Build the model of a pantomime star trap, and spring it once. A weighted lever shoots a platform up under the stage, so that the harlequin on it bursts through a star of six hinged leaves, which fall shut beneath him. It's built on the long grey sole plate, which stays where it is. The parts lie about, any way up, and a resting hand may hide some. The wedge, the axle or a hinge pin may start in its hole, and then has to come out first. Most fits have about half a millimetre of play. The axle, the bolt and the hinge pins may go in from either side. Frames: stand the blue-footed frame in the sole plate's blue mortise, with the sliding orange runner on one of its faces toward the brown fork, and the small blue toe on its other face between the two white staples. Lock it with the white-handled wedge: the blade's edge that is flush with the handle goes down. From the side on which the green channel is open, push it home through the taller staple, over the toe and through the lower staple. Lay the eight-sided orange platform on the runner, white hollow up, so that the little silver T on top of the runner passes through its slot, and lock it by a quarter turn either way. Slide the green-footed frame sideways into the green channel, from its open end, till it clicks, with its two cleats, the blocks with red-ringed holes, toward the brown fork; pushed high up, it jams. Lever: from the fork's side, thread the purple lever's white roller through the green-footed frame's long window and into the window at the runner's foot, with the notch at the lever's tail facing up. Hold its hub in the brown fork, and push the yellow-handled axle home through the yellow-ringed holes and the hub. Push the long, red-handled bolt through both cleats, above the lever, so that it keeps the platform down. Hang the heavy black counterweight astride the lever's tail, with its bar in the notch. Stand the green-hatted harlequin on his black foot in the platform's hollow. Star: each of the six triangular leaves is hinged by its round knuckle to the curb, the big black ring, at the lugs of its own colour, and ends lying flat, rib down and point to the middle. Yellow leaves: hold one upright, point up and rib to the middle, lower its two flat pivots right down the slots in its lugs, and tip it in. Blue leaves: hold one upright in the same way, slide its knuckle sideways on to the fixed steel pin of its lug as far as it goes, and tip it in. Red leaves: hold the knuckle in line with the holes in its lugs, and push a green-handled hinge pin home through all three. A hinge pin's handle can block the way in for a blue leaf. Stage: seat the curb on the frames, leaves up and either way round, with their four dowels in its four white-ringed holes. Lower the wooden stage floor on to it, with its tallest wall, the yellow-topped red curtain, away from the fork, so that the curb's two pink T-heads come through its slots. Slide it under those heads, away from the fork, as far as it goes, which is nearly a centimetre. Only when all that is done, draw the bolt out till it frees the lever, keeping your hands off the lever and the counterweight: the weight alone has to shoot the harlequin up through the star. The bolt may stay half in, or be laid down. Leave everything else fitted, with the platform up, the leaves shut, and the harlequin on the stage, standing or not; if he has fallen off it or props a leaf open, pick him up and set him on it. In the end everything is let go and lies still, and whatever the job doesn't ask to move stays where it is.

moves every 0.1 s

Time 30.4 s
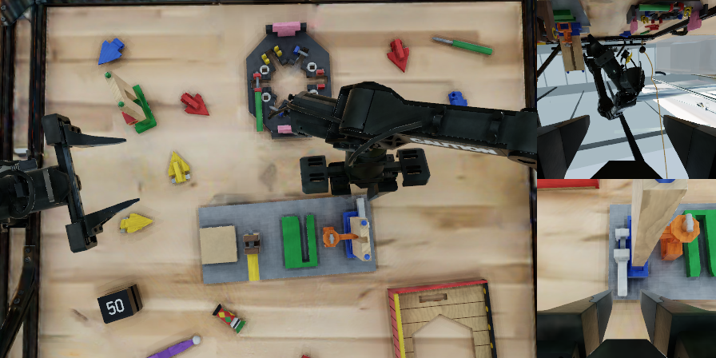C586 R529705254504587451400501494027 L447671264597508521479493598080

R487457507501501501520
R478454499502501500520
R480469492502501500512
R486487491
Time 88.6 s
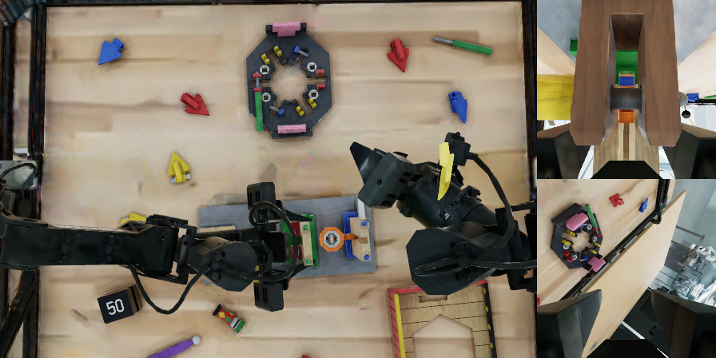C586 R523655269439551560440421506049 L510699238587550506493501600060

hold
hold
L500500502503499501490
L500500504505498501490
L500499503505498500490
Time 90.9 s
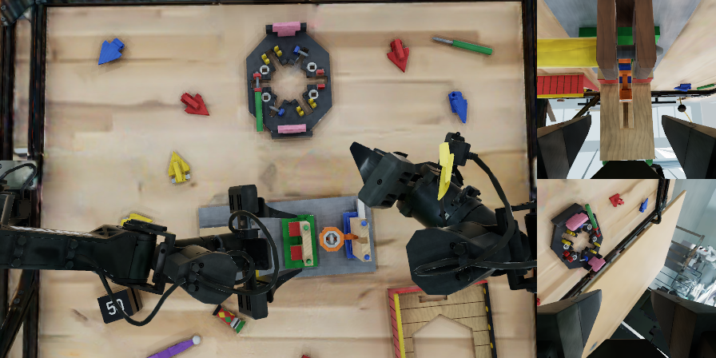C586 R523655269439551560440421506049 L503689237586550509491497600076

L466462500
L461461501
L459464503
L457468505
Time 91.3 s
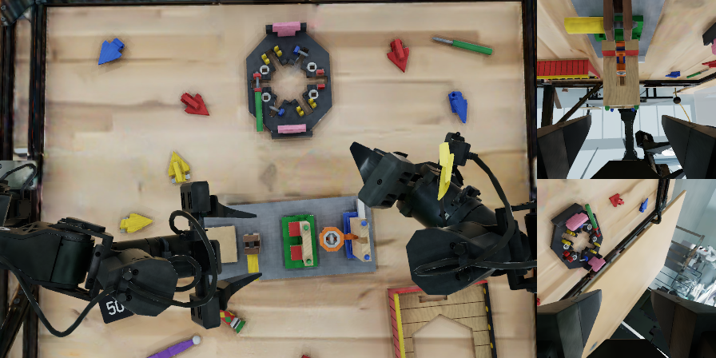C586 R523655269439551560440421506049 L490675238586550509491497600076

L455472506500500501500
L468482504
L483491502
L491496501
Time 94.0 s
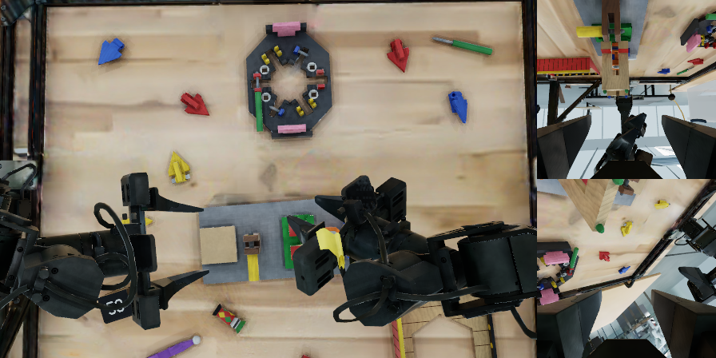C586 R503663249429563532431448449049 L473665240586550509491497600076

R474514465512471491500
R475515464513471492500
R476516463513470493500
R477516463513470495500
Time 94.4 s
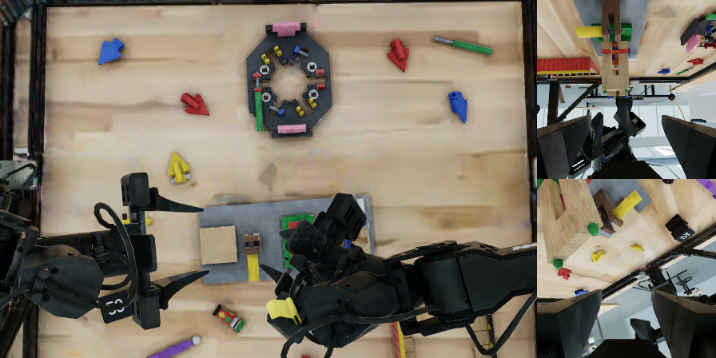C586 R494669236427567515450464421049 L473665240586550509491497600076

R479517463513470496500
R481517463513470497500
R483517464511471498500
R485516466511473499500
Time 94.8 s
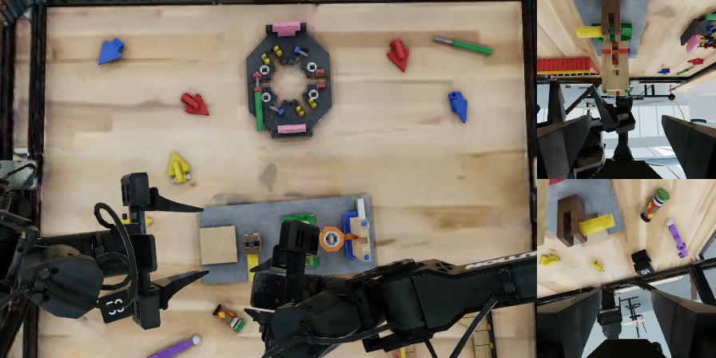C586 R486676222428570496486481403049 L473665240586550509491497600076

R487516468510474500500
R489515470509476501500
R491513473508478502500
R492512476507481503500
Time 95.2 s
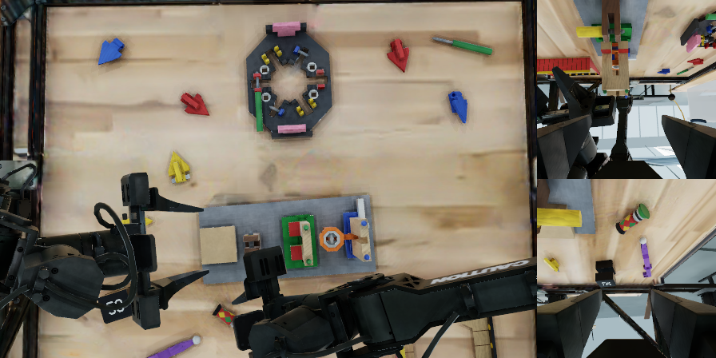C586 R482683209432571479523493403049 L473665240586550509491497600076

R494511480506484502500
R496509484505487502500
R497506488504491502500
R498504493502495501500
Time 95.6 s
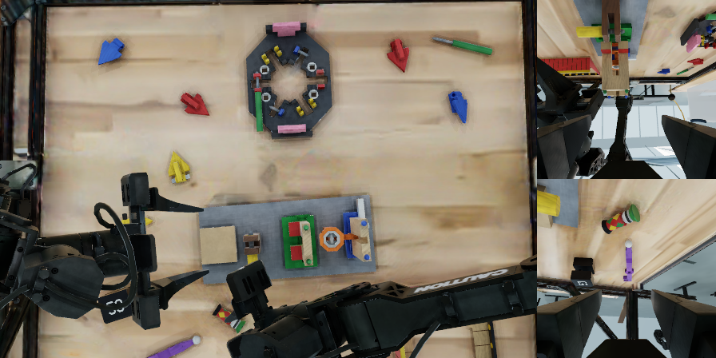C586 R480686203435571473538500408049 L473665240586550509491497600076

R499502497
hold
hold
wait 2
R496503498
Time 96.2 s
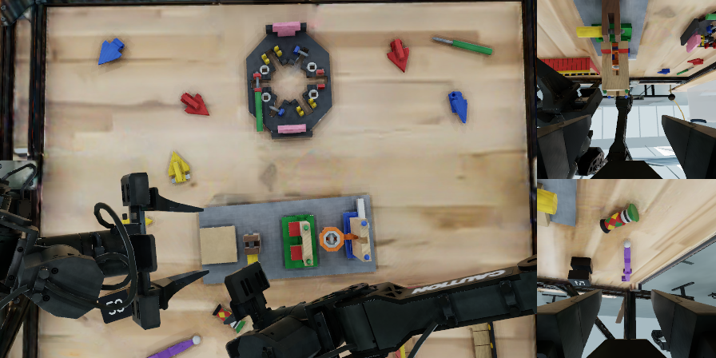C586 R480686202435571472539500408049 L473665240586550509491497600076

R486509494
R473517489
R465526485
R462535483
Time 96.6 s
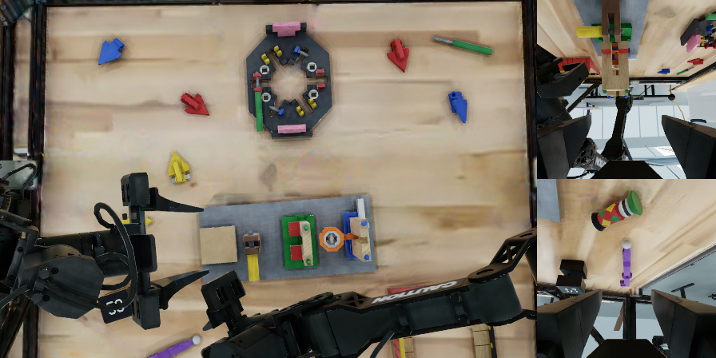C586 R469695198435571472540500408049 L473665240586550509491497600076

R463538484
R468538486
R476533489
R485520493
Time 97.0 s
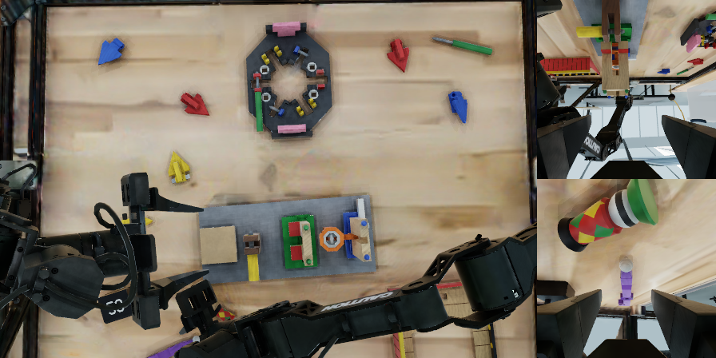C586 R459709193436571472540500408049 L473665240586550509491497600076

R494508497
R499502500
hold
hold
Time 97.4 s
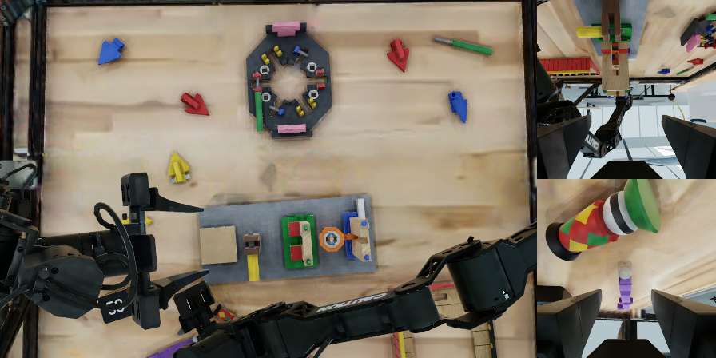C586 R457711192436571472540500408049 L473665240586550509491497600076

hold
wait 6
R500500499500500500483
R500500500500500500483
R500499500500500501489
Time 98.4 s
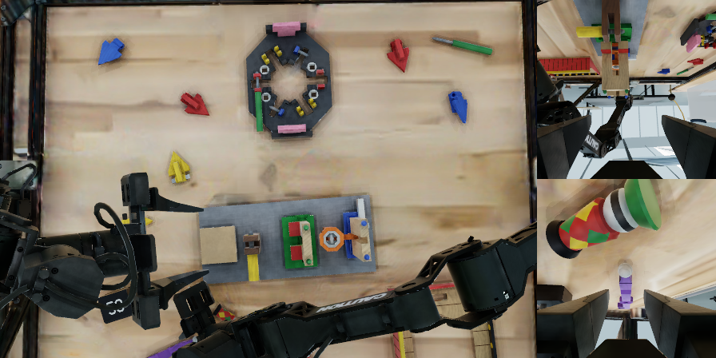C586 R457711192435571472540500408033 L473665240586550509491497600076

hold
hold
hold
hold
R498501500
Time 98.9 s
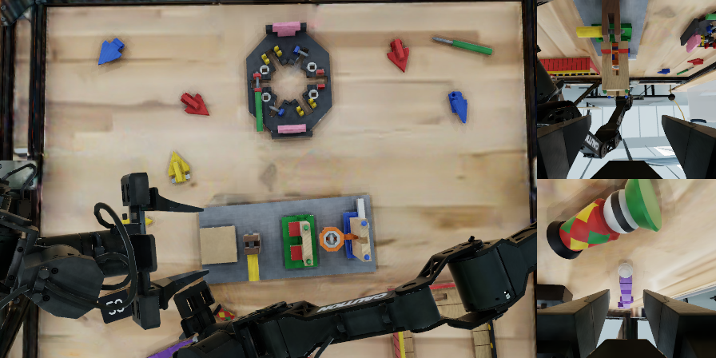C586 R457711192435570472540500408033 L473665240586550509491497600076

R498504499
R496504499
R497504500
R497503500500499500500
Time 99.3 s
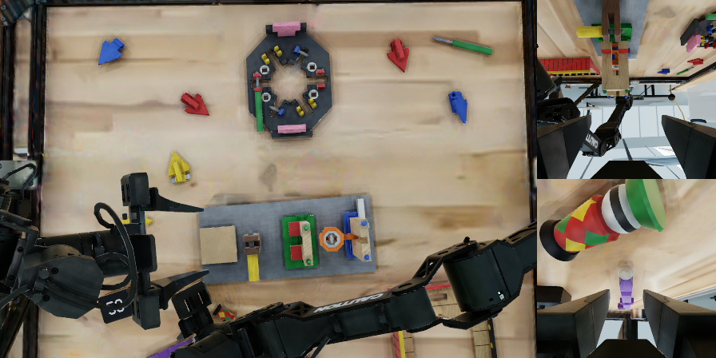C586 R456712192435570472540500408033 L473665240586550509491497600076

R497503500
R496503499
R497503499
R498504499
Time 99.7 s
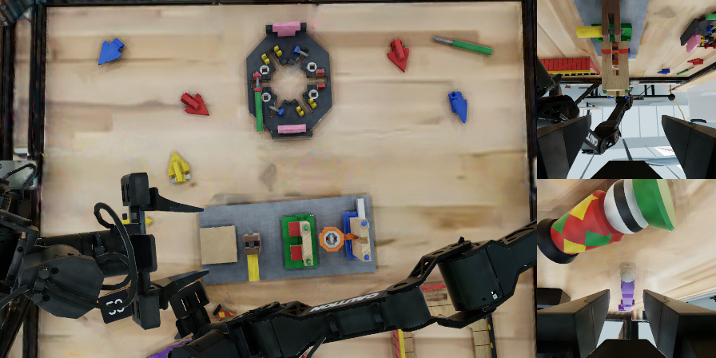C586 R455713192435570472540500408033 L473665240586550509491497600076

R497504499
R497504499
R497503499
R497503498
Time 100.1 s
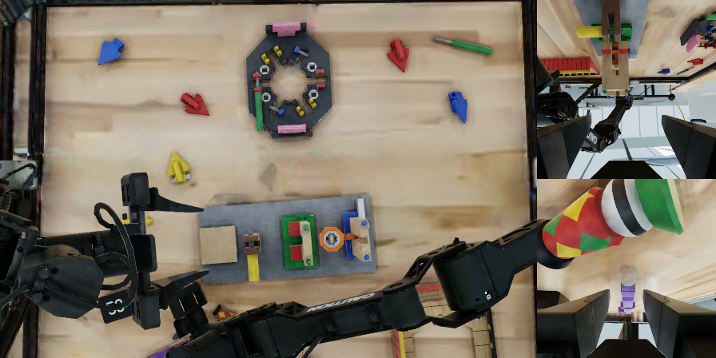C586 R454714191435570472540500408033 L473665240586550509491497600076

R497503498
R497504498
R497504499
R498502500
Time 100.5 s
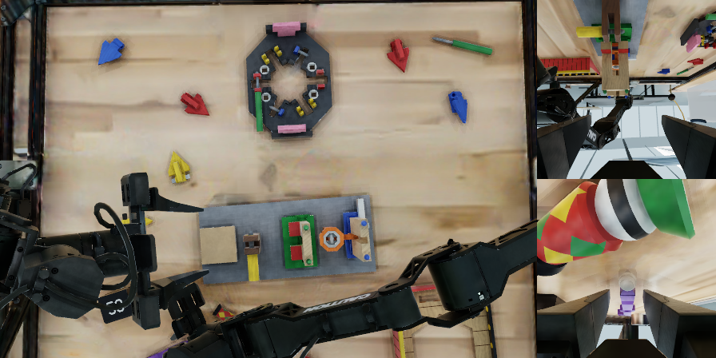C586 R453716191435570472540500408033 L473665240586550509491497600076

hold
R500501500500500500468
R500501500500500500468
R500501500500500500480
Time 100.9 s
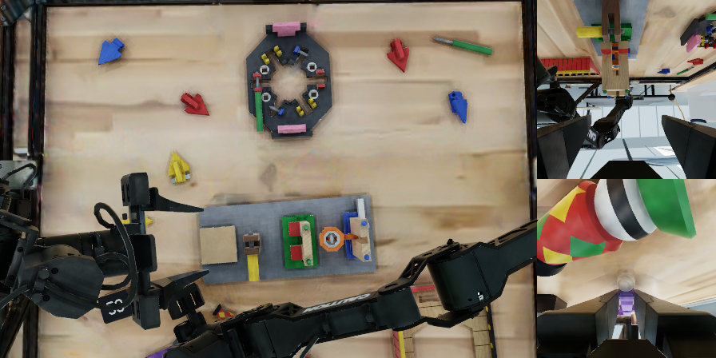C586 R453716191435570472540500408014 L473665240586550509491497600076

R500501501500500500487
R500500500500500500487
R501500499500500500487
R500500500
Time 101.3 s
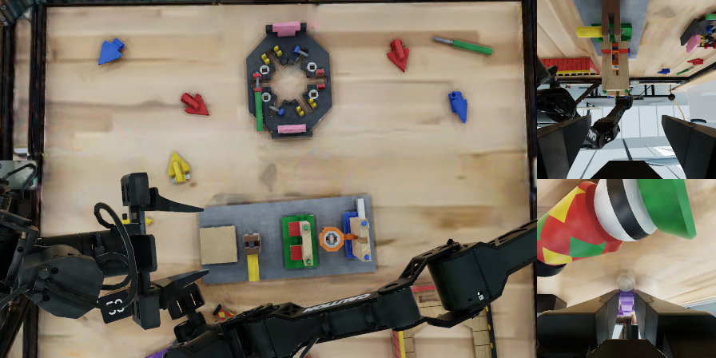C586 R453716191435570471540500408014 L473665240586550509491497600076

hold
hold
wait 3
R500495500 L497500503507503502500
R500488500 L494500504514505503500
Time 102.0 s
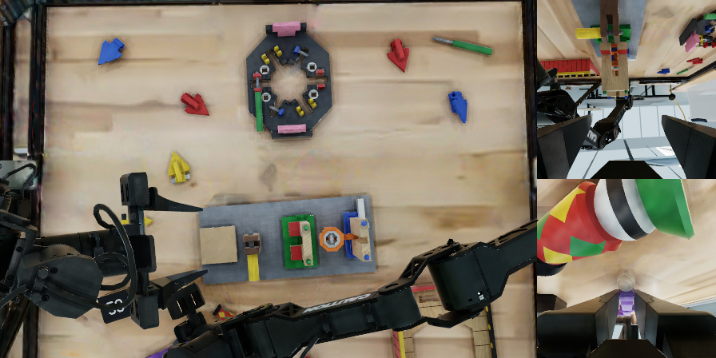C586 R453716191435571472540500408014 L473665240586551509492496600076

R500489500 L496498503511504502500
R499487500 L497499502508503501500
R499485500 L497498503508503501500
R500483500 L496499503510505502500
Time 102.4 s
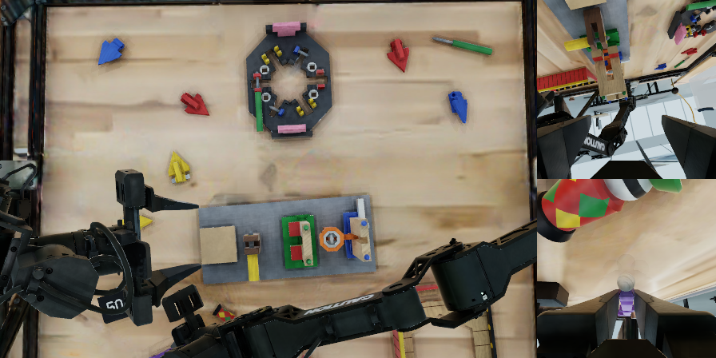C586 R453711191435571472540500408014 L471665242585552512500478598076

R500485500 L496500503508504502500
R500487500 L497499502506503501500
R500485501 L497500501506503501500
R500482501 L497500501507503501500
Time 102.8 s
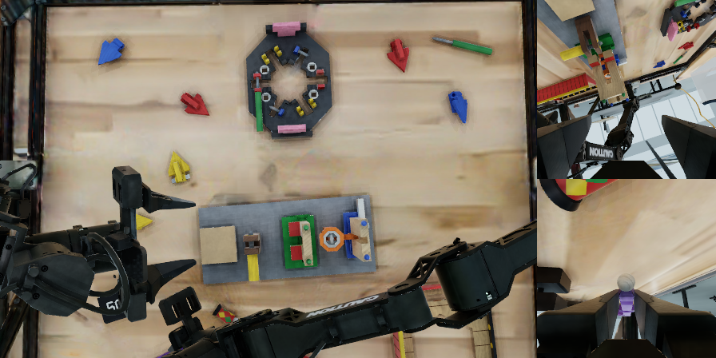C586 R453706191435571472540500408014 L470665243584552513505469595076

R499482501 L497499502508503502500
R499484501 L497499503507502502500
R500484501 L496499503508503502500
R500482500 L496499503510505502500
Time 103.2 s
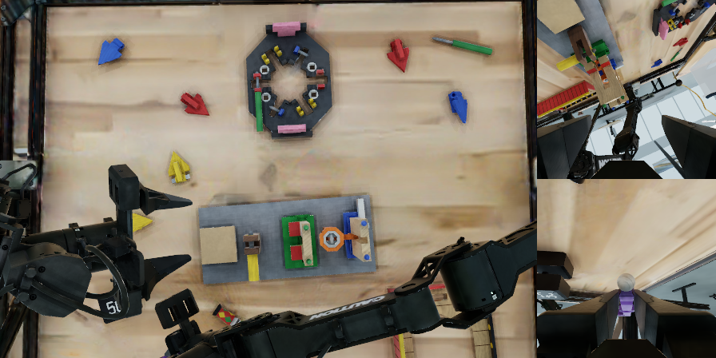C586 R453700191435570471540500408014 L468665244584553515510459591076

R502483500500500502490 L495500503511505502500
R500488501 L497500502507503501500
R500495500
R499498501
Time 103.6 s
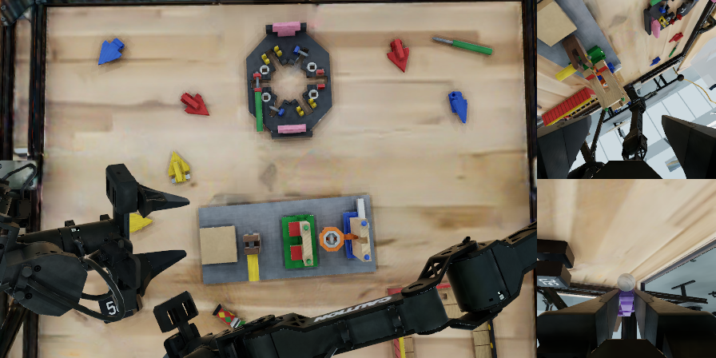C586 R453696190434569471541500409014 L467665245583553516514452586076

hold
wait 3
L496500501507503502500
L492499502514506504500
R499499506 L492499503515507505500
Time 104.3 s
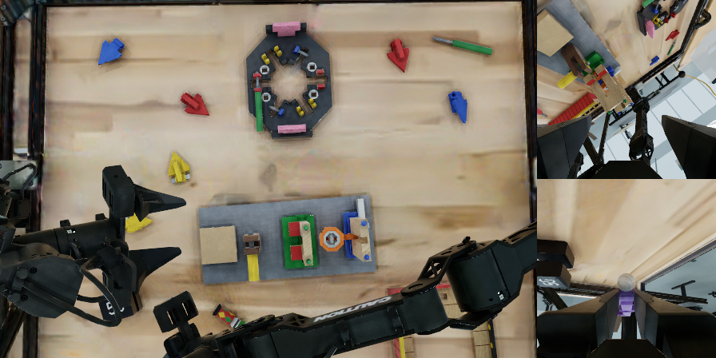C586 R453696191434569471540500409014 L465665245583554517521443579076

R498498512 L493499503513506504500
R497499515500501501490 L494499502511505503500
R497498514 L495499502509504502500
R498499514501500502490 L496499502507503502500
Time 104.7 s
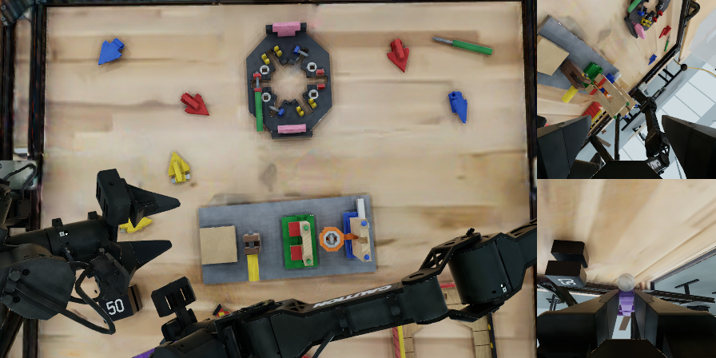C586 R452696196433569472539501408014 L463664246582554519528434570076

R498499515 L497500502506502502500
R499500515501501501490 L497500502506502502500
R499499515 L497499502506503502500
R498499513500501501490 L497499501505503501500
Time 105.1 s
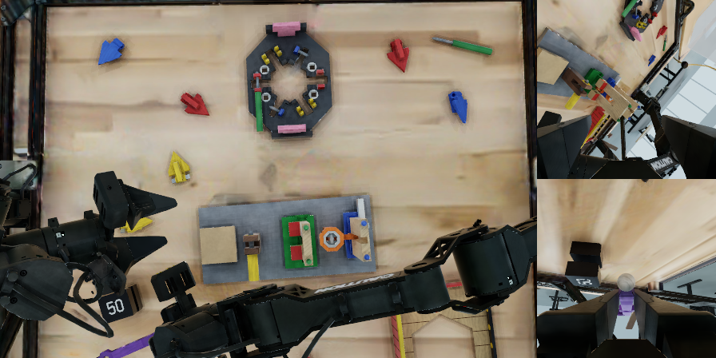C586 R451695202432568474538503408014 L462664247581555521533429562076

R498499514501501502490 L498499501505502501500
R500500514 L498500501505502501500
R500500515501500501490 L497499502504502501500
R500500515501500501490 L497500501504502502500
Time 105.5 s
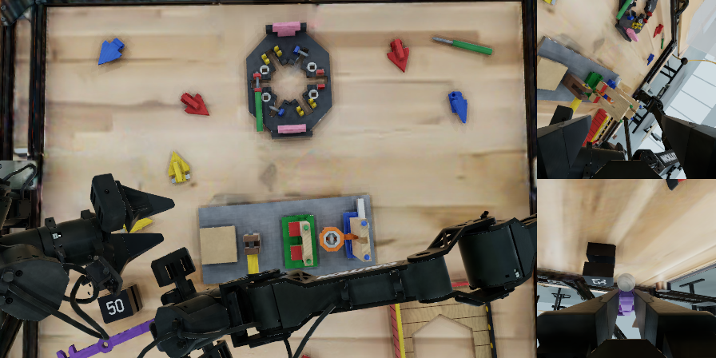C586 R451695208430567475538505408014 L461664247581555521535426557076

R500500516500501502490 L498499501504502502500
R500499515 L498499501504502501500
R500499514501500501490 L498500501505502501500
R500499514501500501490 L498500501505502501500
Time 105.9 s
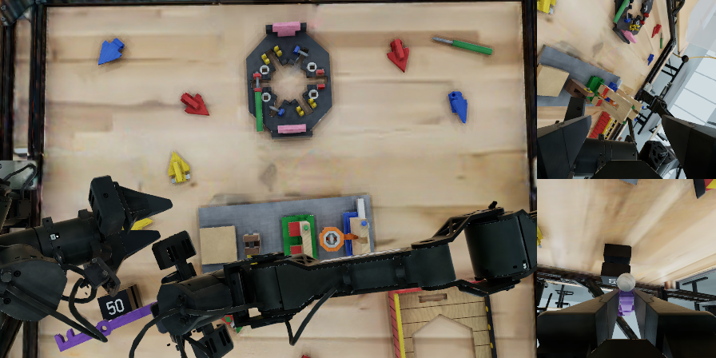C586 R451694213429566476537506407014 L460664248580555522538424552076

R501500514501501502490 L497499501504502501500
R501500509 L498499501
R500500503
hold
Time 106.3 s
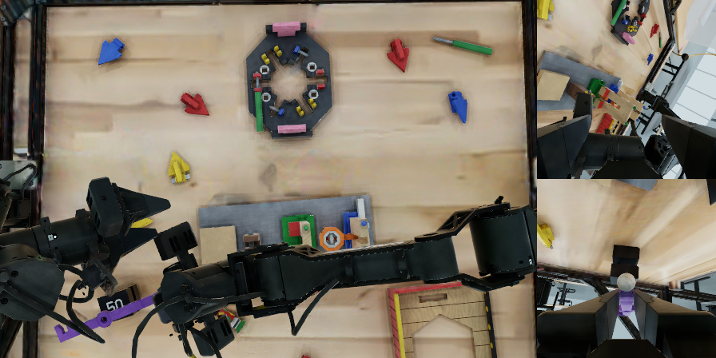C586 R451694217427564476536507407014 L459664248580555523540422548076

hold
hold
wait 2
L498497499500499500460
L495494498500500500460
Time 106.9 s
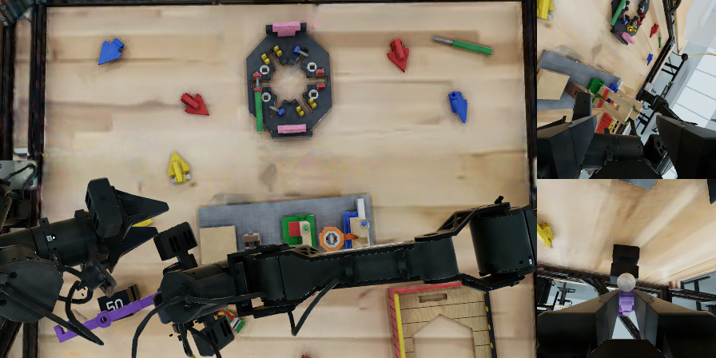C586 R451694217427564476536507407014 L459663248580555523540422549065

L493492498500500500460
L493491499500500500478
L493491498500500500490
L493491499
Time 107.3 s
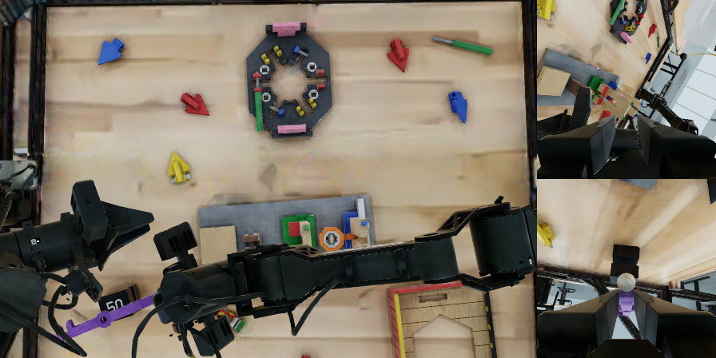C586 R451694217427564476536507407014 L456660247580555522540422549023

L493492499
L494492499
L496495499
L499498500
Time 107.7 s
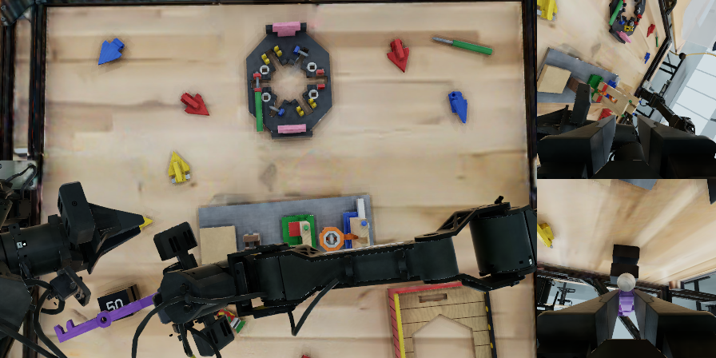C586 R451694217427564476536507407014 L454657246580555523540422549023

hold
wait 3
R502495504
R503493510499499501490
R503492512
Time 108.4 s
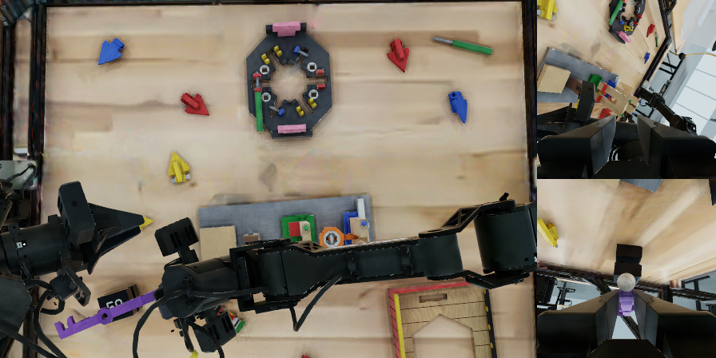C586 R452693219427564476537507407014 L454657246580555523540422549023

R503492513499500502490
R503492512499500502490
R504492512499500503490
R504492513
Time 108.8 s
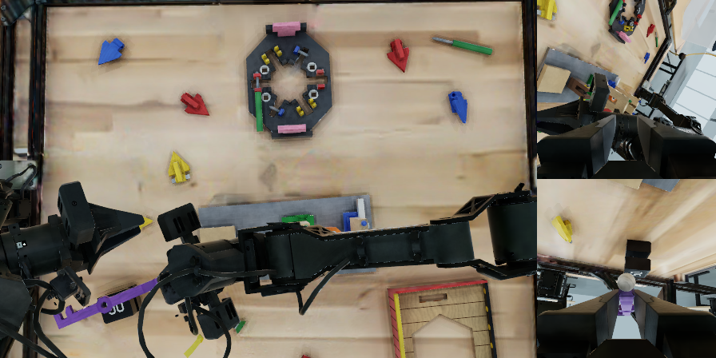C586 R453690224425561475536507407014 L454657246580555523540422549023

R504493513500499502490
R503494510500499502490
R503496511500499503490 L499500500502501501500
R502497513500500504490 L498501501504501502500
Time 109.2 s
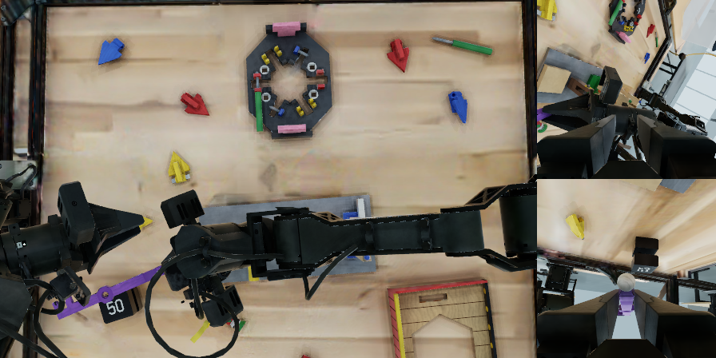C586 R454688228423559474537508408014 L454657246580555523540422548023

R503498515501500504490 L498501502504502501500
R503497515501499503490 L498501502504502501500
R503497514501499503490 L499502502505502502500
R503497513501499504490 L499501502505502502500
